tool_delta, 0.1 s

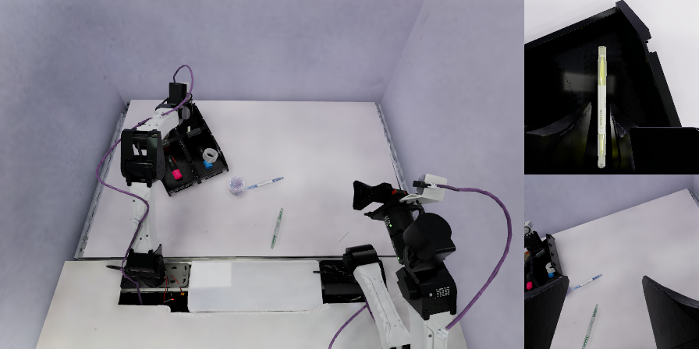R 281 605 325, -7 9 99, 93 38 3, 82. L -286 899 774, -8 73 68, 99 1 11, 20. Camera 942, 2 86 51, 100 -2 0

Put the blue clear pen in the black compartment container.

R500500500500500500500 L513501492500503499500
